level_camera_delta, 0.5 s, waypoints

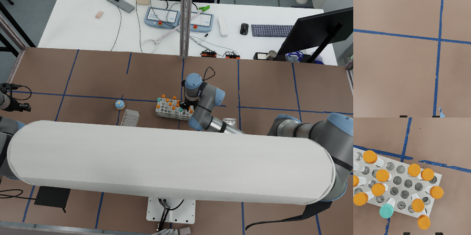R 86 1216 613, 3 100 2, 99 -3 13, 34. L -846 1169 584, -2 97 25, 100 1 4, 36. Camera 1394, 0 91 42, 100 0 0

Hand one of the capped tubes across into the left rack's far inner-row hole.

R503519505 L500501500502392472501
